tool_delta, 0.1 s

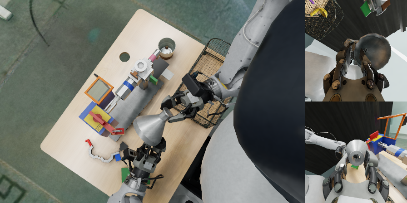R 44 764 118, -89 1 -46, -42 37 83, 48. L 12 840 50, 41 -1 91, -70 -64 31, 21. Camera 1107, 0 98 20, 100 0 0

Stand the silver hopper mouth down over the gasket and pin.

R505500496500493498456 L518505472503501504501
